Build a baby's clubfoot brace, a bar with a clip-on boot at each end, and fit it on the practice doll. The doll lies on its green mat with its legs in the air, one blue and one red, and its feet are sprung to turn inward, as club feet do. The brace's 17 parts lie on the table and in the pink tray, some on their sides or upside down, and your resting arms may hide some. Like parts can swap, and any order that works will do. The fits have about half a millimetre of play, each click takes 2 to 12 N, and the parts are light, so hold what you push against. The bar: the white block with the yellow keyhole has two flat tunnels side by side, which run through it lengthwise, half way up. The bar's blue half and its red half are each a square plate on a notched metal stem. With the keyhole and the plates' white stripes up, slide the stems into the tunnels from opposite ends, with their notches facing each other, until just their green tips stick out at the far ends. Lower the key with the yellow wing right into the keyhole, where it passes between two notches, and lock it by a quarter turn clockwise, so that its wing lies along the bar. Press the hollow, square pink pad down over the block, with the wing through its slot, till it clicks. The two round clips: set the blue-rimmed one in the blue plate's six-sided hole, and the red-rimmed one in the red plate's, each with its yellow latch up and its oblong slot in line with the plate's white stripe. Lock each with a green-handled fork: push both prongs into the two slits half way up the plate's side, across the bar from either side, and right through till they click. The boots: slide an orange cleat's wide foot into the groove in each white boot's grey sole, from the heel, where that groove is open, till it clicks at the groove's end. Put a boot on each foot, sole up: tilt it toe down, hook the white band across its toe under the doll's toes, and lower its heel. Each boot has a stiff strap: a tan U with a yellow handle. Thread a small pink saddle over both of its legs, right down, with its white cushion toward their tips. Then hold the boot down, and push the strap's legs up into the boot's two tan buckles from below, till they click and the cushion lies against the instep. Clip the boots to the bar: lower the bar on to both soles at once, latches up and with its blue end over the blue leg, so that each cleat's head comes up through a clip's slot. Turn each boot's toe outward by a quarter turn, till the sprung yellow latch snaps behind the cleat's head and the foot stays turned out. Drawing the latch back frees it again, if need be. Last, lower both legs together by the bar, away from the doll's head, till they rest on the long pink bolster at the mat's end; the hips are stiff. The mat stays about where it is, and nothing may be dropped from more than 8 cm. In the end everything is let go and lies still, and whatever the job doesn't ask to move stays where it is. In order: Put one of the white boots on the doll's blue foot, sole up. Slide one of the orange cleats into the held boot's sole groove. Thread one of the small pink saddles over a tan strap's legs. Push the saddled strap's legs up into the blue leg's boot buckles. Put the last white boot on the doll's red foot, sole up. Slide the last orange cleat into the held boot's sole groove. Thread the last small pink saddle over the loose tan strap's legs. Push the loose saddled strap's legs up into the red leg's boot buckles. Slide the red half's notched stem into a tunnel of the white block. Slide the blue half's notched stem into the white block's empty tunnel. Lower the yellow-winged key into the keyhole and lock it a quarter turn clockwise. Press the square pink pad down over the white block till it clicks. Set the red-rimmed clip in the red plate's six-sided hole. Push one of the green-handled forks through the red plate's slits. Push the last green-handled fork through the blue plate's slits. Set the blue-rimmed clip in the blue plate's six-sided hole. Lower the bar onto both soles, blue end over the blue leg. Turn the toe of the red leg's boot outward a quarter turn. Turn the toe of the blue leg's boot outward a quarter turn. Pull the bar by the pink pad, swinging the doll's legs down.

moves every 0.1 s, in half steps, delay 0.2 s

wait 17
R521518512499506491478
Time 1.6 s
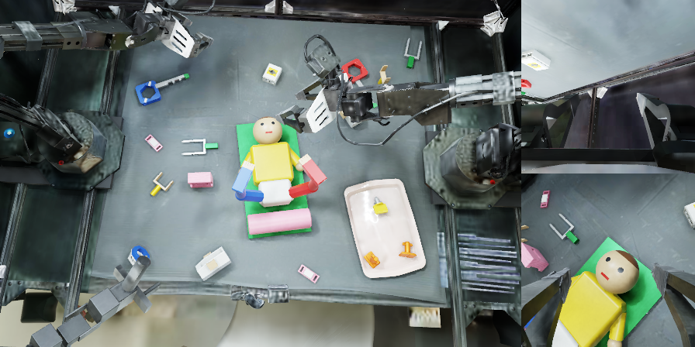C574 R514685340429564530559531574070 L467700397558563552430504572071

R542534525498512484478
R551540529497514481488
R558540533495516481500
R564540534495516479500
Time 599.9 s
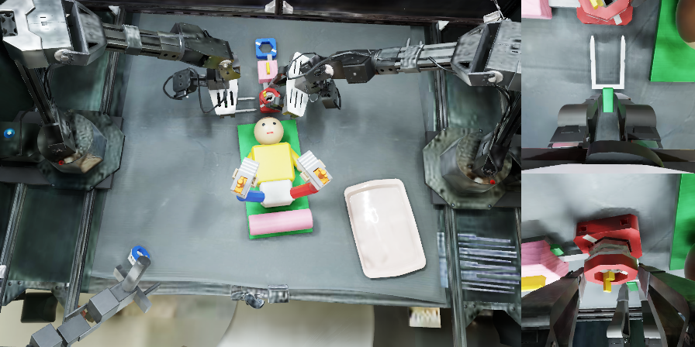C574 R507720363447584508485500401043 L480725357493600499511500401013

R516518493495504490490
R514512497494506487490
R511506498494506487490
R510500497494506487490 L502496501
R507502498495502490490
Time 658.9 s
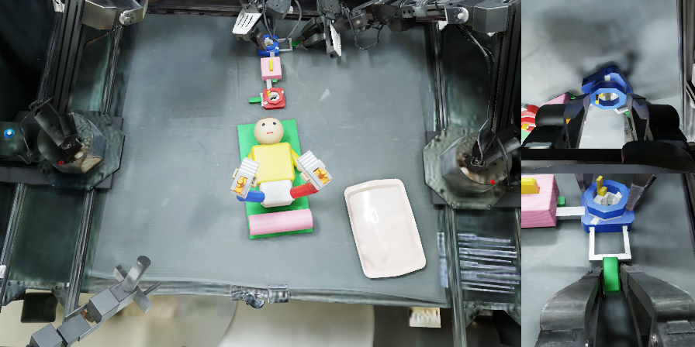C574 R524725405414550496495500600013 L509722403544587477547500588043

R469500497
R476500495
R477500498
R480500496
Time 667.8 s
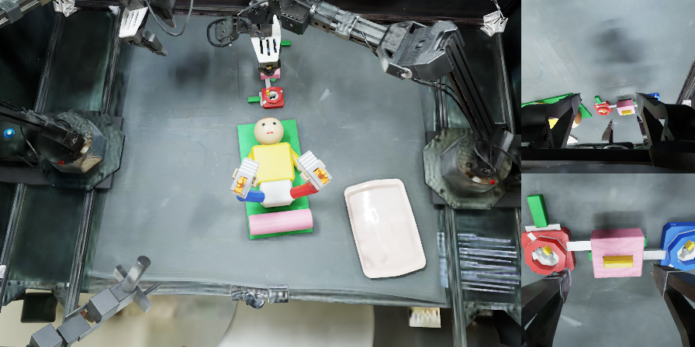C574 R505712382500600499493501600070 L451690381548587488522501598068

R516518519 L497506501
R515512517 L497506501
R512510513501500503500 L496506500
R511504511 L497506501
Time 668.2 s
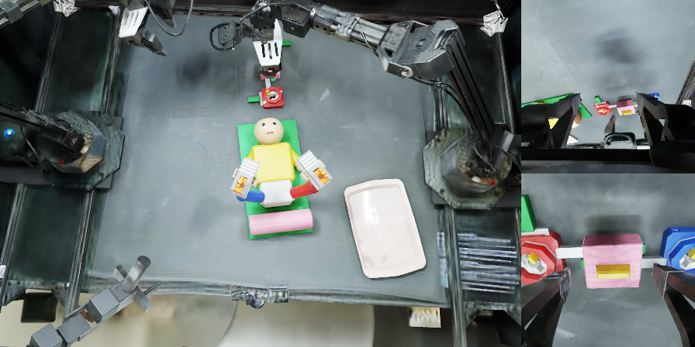C574 R506718384499600500492500600070 L451690381548587488522501598068

R512502513 L497506501
R512502513 L497506503
R512506513 L497506501
R512510513 L496508500
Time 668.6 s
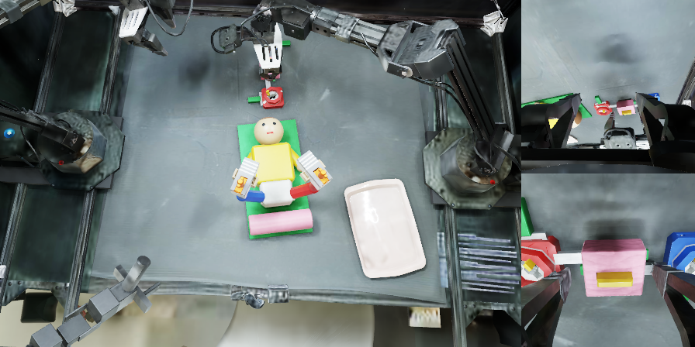C574 R506720383498600499492500600070 L451690381548587488522501598068

R512506513 L495506502
R512502513 L495506502
R515502512 L495506502
R515502512 L497506501
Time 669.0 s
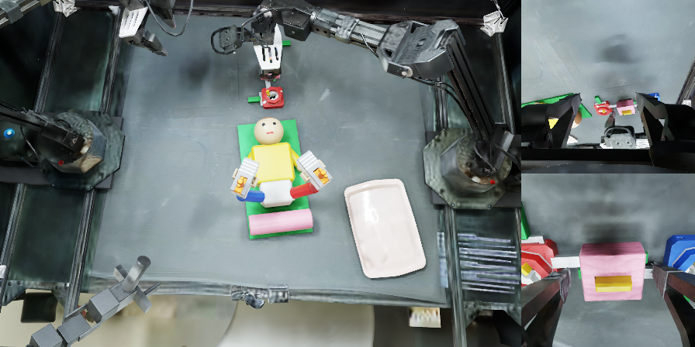C574 R506721384497600500492500600070 L451690381548587488522501598068

R515502512 L497508501
R513500511 L497506501
R515500512 L497506501
R515500512 L497506501
R514500514 L497506501
R515500512 L496508500
R512498513 L495506502
R513500511 L497506501
R515500512 L497506501
R512500509501500498460 L497506501
R507502503501500496460 L497506501
R507500505501500496460 L497506501
R509502505501500498460 L497506501
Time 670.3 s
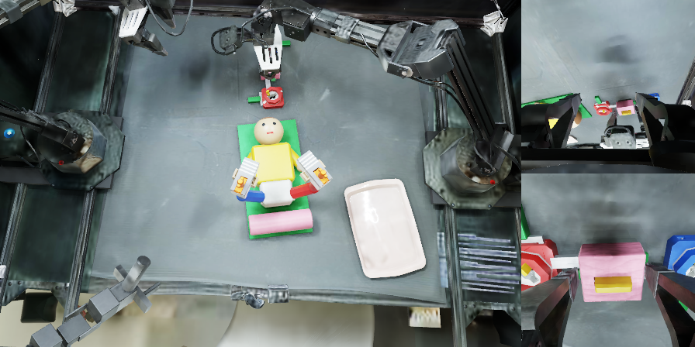C574 R506721384497600500492500600055 L451690381548587488522501598068

R508500507501500498460 L497506501
R510500506501500498460 L497506501
R508500507 L497506501
R510500506 L497506501
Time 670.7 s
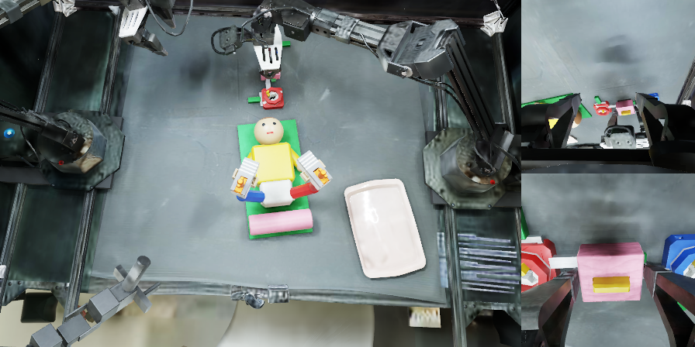C574 R506721384497600500492500600053 L451690381548587488521501598068

R510474506 L497506501
R508444507 L499504502
R499412497502494501490 L498504499
R491386490505488504490 L498504499
R479372466507476509490 L500504500
R468358445511466515490 L498504499
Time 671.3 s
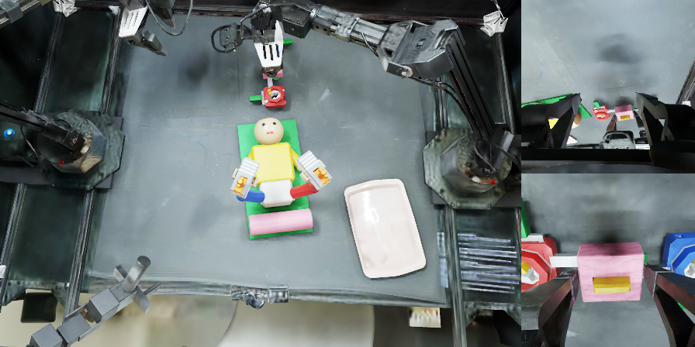C574 R507717383501600498491502600053 L451690382547587488521502598068

R467362429511460517490
R472366423511458517490
R479376421509458514490
R485386423508458514490
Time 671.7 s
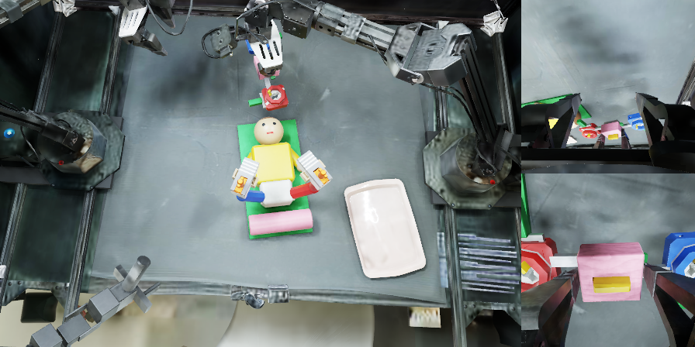C574 R503701372497600500471499596053 L451690382547587488521502598068

R491396424506458511490
R494404422507458509490
R499412425507460509490
R502418428505462508490
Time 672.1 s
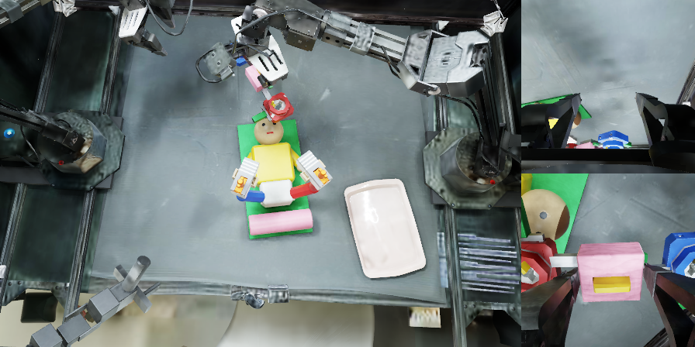C574 R500688357494600501447496585053 L451691382547587488521502598068

R503434449505472508490
R507438454504474506490
R510434446504470506490
R510438459504476506490
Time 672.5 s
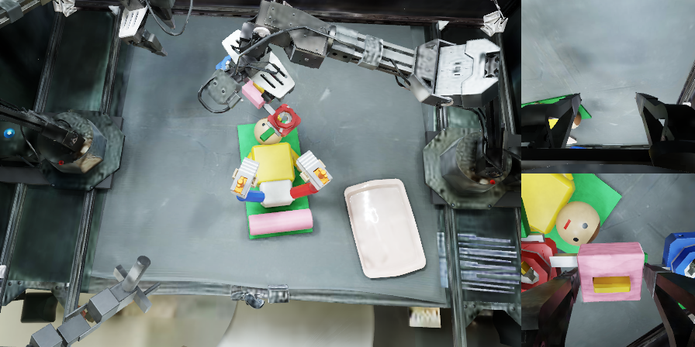C574 R500680344492600500430495572053 L451691382547587488521502598068

R510436448503472508490
R514434443504468506490
R513440456503474508490
R513440449503472508490
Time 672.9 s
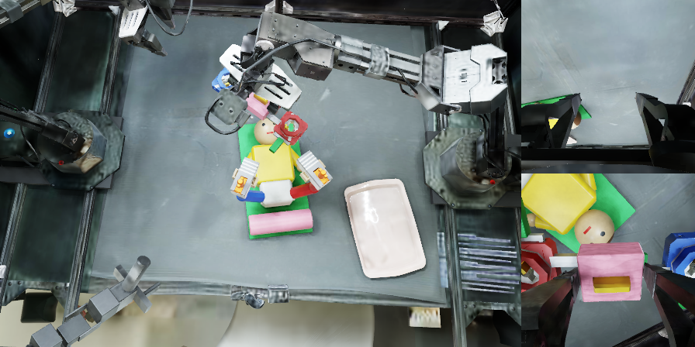C574 R501675334493600500419495559053 L451691382547587488521502598068

R519438445503468508490
R517444462504474506490
R520446450504470506490
R524448445503466503490
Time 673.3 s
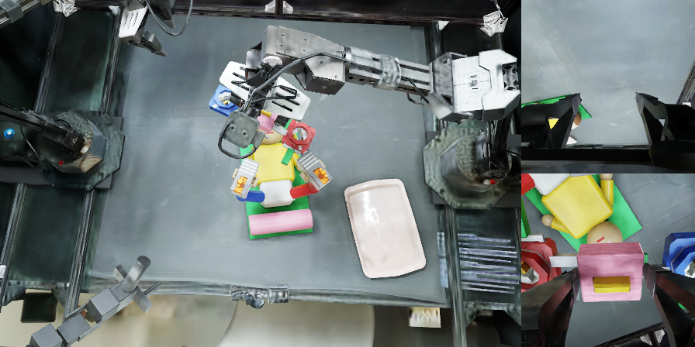C574 R503670325493600499410494544053 L451691382547587488521502598068

R520452460502476505490
R520456454503474503490
R524458449504468501490
R528462440503460499490
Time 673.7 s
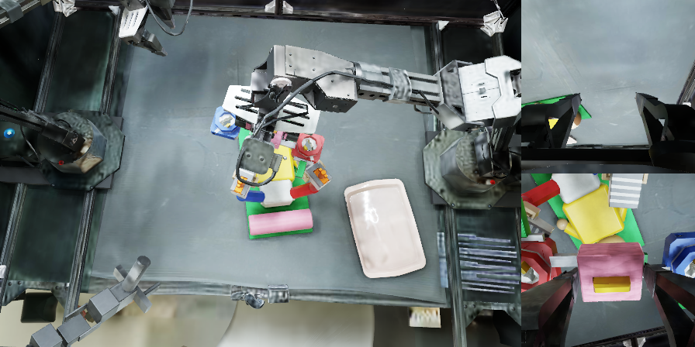C574 R505666315494600499404495527053 L451691382547587488521502598068

R527468437503462499490
R520472459502474501490
R518476471501478503490
R518482477502480501490
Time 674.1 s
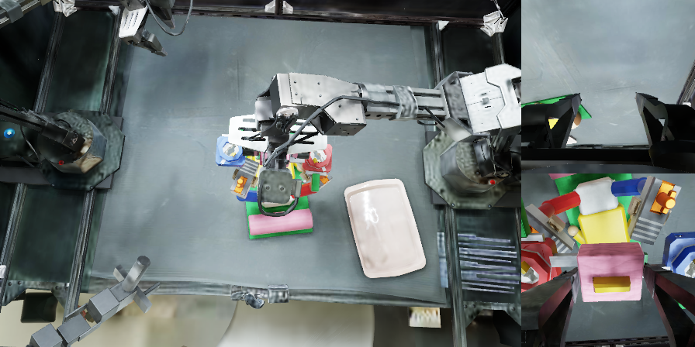C574 R509665304498600499400498506053 L451691382547587488521502598068

R517484479500482500490
R519486479501484498490
R517488485503488499490
R513492494502492501490
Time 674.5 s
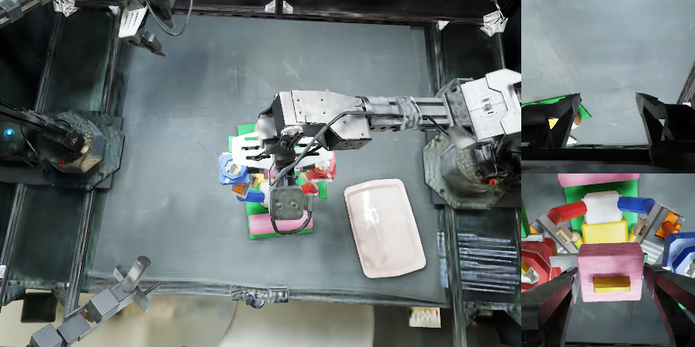C574 R510664299499600499400499494053 L451691382547587488521502598068

R510498502
R510502506
R510500506
R509496505
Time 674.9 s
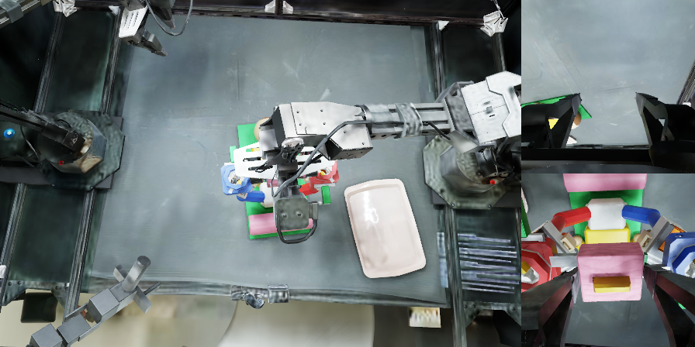C574 R511666296501600499401501490053 L451691382547587488521502598068

R508490507
R509484505
R508480507
R509482505
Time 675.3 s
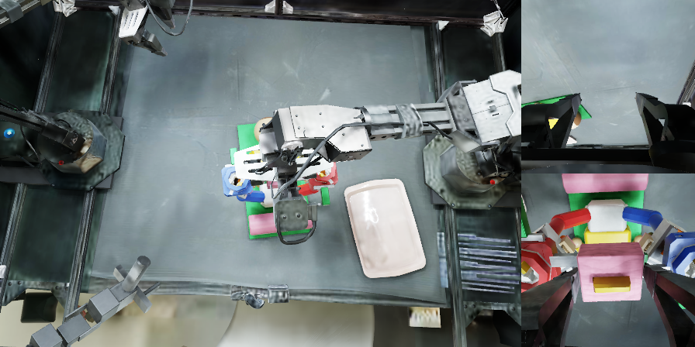C574 R511669296501600499401501490053 L451691382547587488521502598068

R507486505
R507490505
R506490507
R505488504
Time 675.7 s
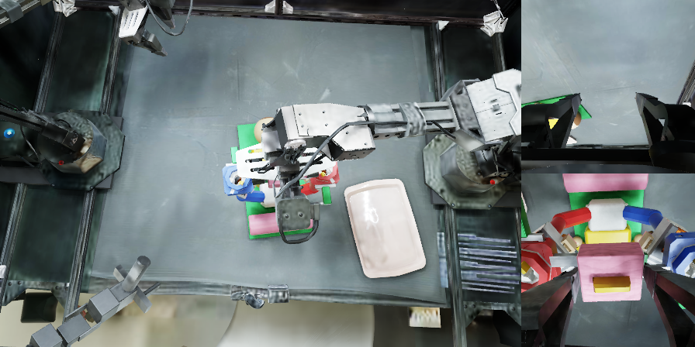C574 R512668297501600499401500490053 L451691382547587488521502598068

R504490506
R504488506
R504488506
R504488506
R503492503
R503496503
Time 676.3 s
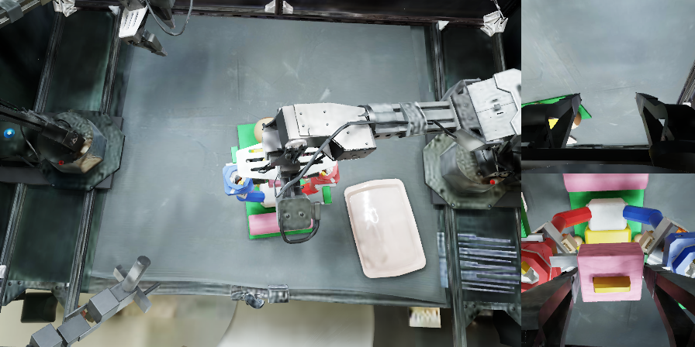C574 R512667297500600499401500490053 L451691382547587488521502598068

R503498503
hold
hold
R503500503
R501496503
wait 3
R500502500
R502506501497500501490
R504510500496500500490
R504512500496500500490
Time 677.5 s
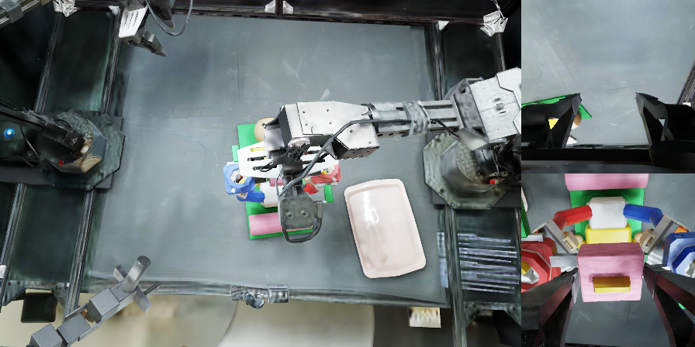C574 R512667297500600499401500489053 L451691382547587488521502598068

R504508501
R501506503
R502502505
R500502504
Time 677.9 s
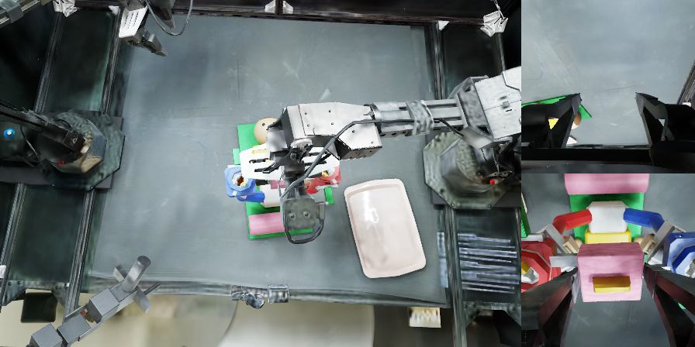C574 R513668296499600498401499488053 L451691382547587488521502598068

R500502504
R501502503
R501502503
R500502504
R502502505
R500502504
hold
R500502504
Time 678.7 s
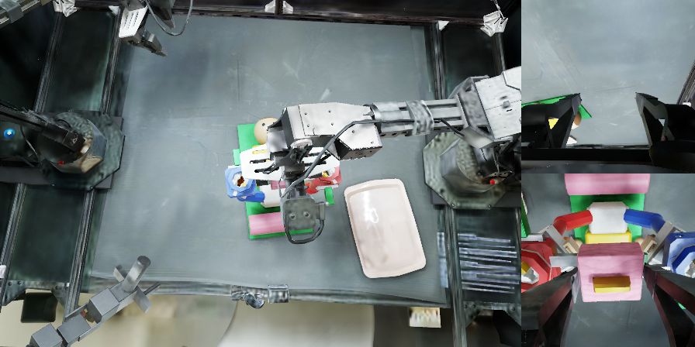C574 R513668296499600497401499488053 L451691382547587488521502598068

R500500504
R500500506
R499502508497502501490
R500504506
R499506508
R498506506
R499506502
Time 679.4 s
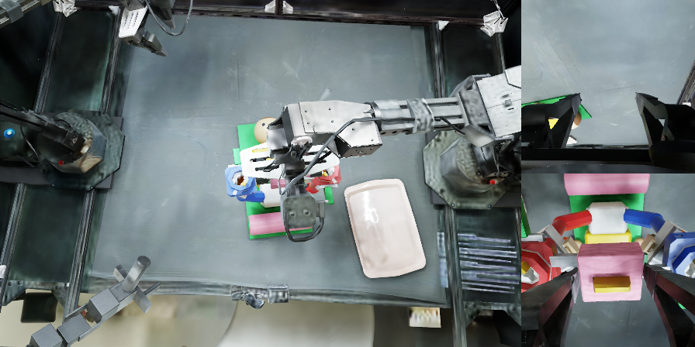C574 R513669297499600496401499489053 L451691382547587488521502598068

R499508502
R501508503
R502510501
R501510503
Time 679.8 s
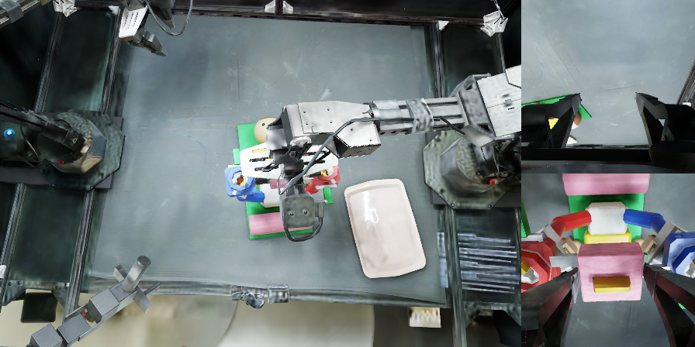C574 R513670297499600496401499489053 L451691382547587488521502598068

R499508502
R499504502
hold
hold
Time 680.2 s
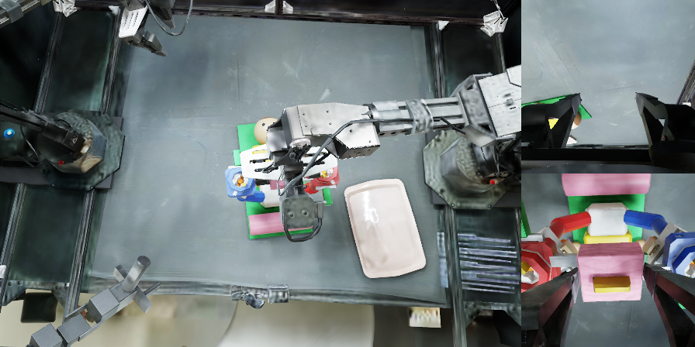C574 R513671297499600496401498489053 L451691382547587488521502598068

hold
R501508503
R501516503
R499512502
R499512502
R499512502
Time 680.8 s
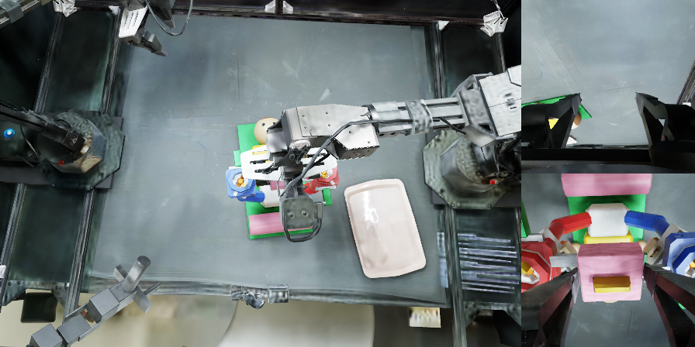C574 R513673297499600496401499489053 L451691382547587488521502598068

R500514500
R499514502
R500516500
R499512502
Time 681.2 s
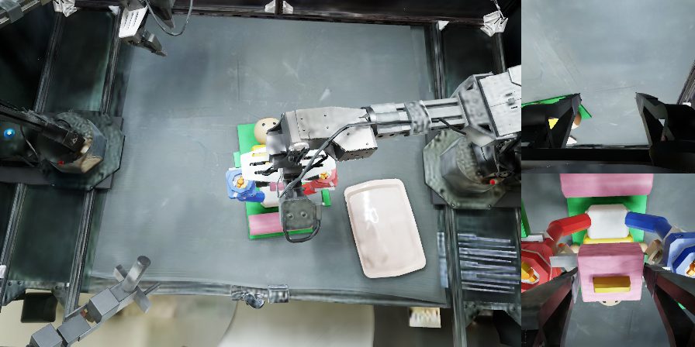C574 R513675297499600496401499489053 L451691382547587488521502598068

R499508502
R499506502
R499506502
R499506502
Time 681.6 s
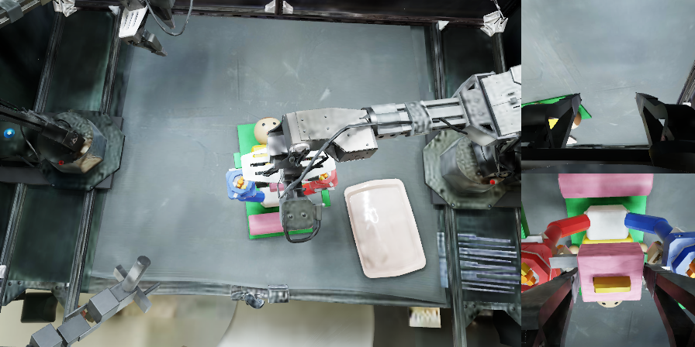C574 R513676297498600496401498489053 L451691382547587488521502598068

R500506500
R499504502
R500506500
R500506500
R499506502
R500506500
R499506502
R499506502
R500506500
R500506500
R499504502
R500506500
R500504500 L529500486494510493460
R500502500 L555500470489520489460
R500500500 L556496472489522489460
L562490468490524487465
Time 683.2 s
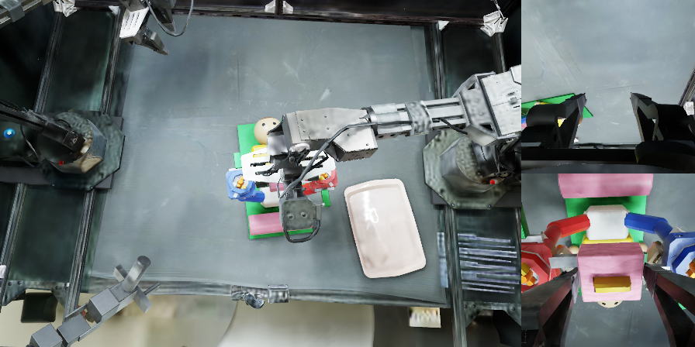C574 R513676297498600496401498489053 L453691380548586485523504597045

L570488465489524485477
L559490469490520487495
L561488464491522486500
L565488459487524484500
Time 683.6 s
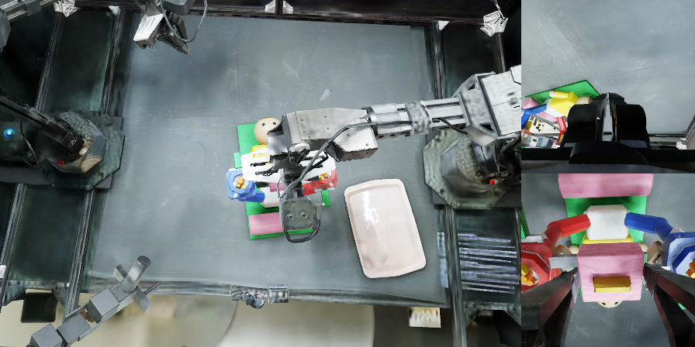C574 R513676297498600496401498489053 L463691374551581472537509593000

L557488464491522486500
L558486461489522485500
L562486456488524482500
L555488459489520485500
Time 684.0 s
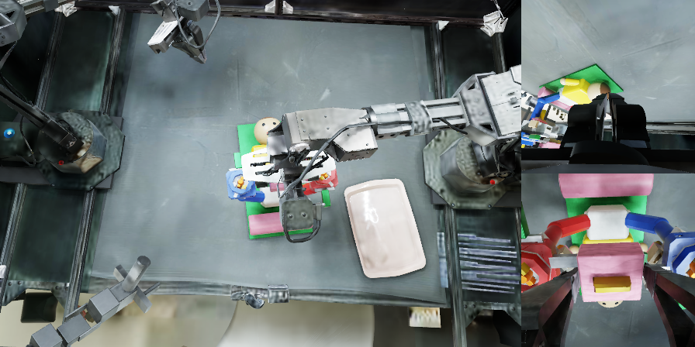C574 R513676297498600496401498489053 L472690367552575459549513586000

L557486453489522485500
L560484450488522482500
L552486456489520485500
L552484449487520484500
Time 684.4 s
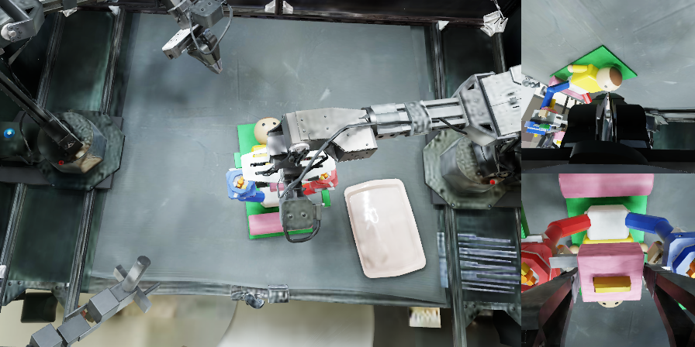C574 R513676297499600496401498489053 L481689360552567447561515578000

L556482445488522482500
L549484451489520483500
L549482446488522482500
L550480442486522482500
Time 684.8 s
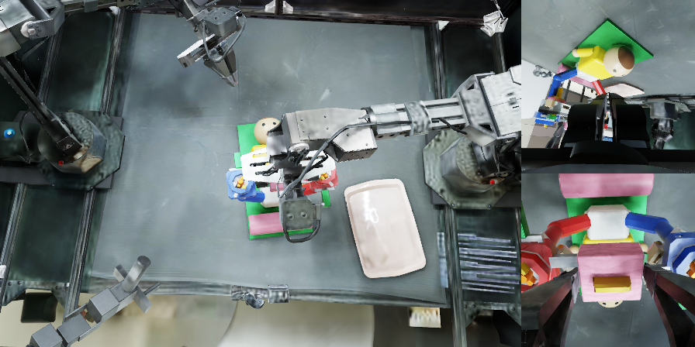C574 R513676297499600496401498489053 L490688351550558436571515569000

L544480447487518484500
L545480440486518482500
L546480436485520479500
L541480445486518482500
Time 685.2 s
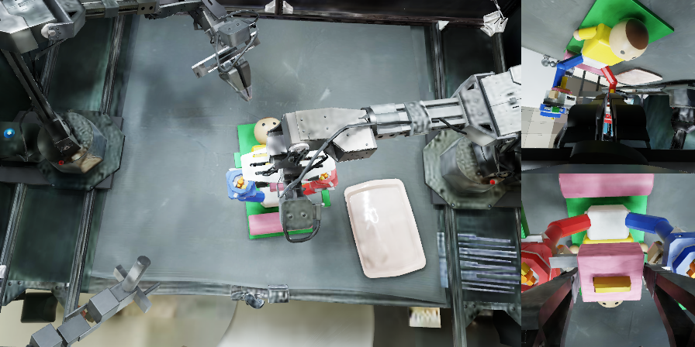C574 R513676297499600496401498489053 L497687342547548426579514559000

L541480439486518482500
L541480434484520481500
L536480441486518482500
L535480437484518481500
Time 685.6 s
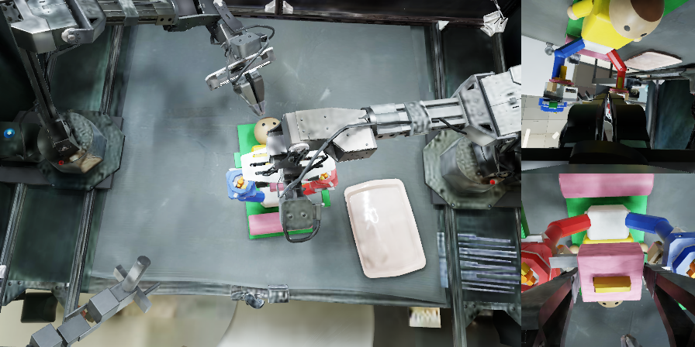C574 R513676297499600496401498489053 L504686332543536417586511549000

L536478430480518479500
L531478437484516481500
L529478432484516481500
L530478434482514480500
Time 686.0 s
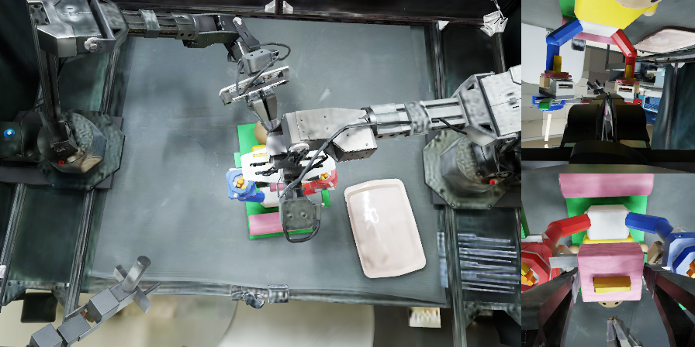C574 R513676297499600496401498489053 L510685321537524410592507539000

L526480439483514483500
L518486447488510487500
L516490455492506488500
L510490469497504492500
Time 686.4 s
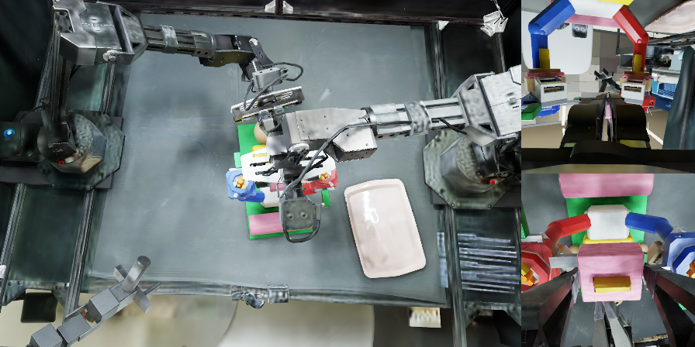C574 R513676297499600496401498489053 L514684311531512406595503531000

L510492474498502493500
L511494477
L511494478
L507490483
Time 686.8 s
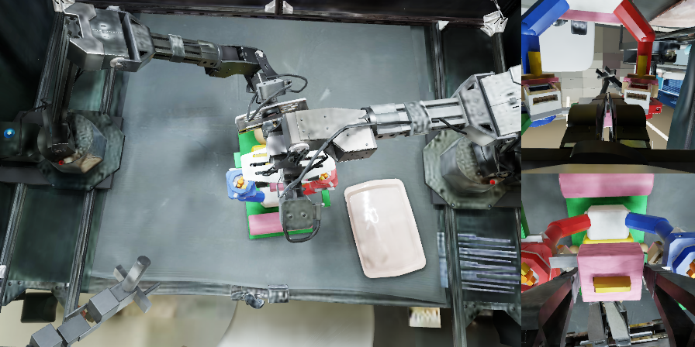C574 R513676297499600496401498489053 L516686306529509405595502530000

L506488485
L507490483
L507492483
L506492479
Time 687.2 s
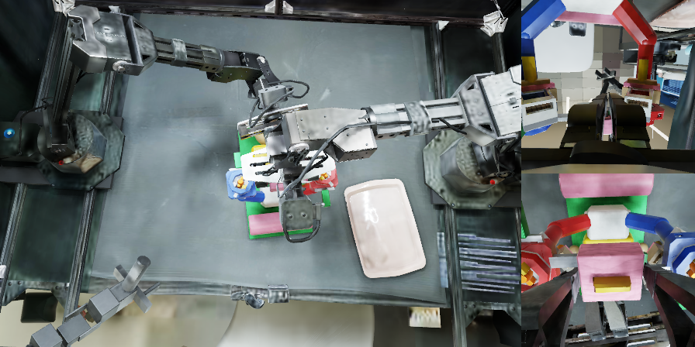C574 R513676297499600496401498489053 L517687303530509405595502530000

L507490483
L504488489
L502484494
L503484497
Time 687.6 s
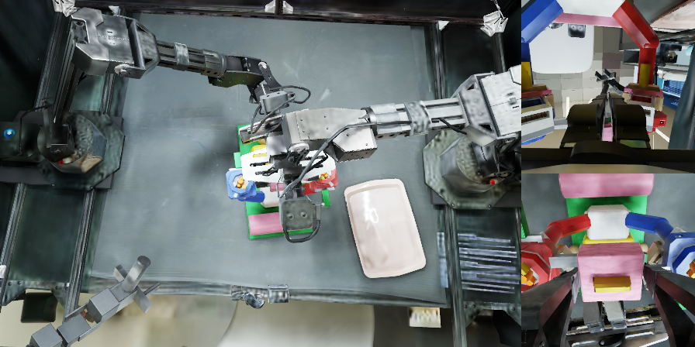C574 R513676297499600496401498489053 L518688301529509405595502530000

L502484494
L501482496
L502484494
L502484494
L503484497
L502484494
L501482496
L501482496
L503482497
L502484494
L501484496
L501482496
L508474507
L514468518
L521470530
L524478537
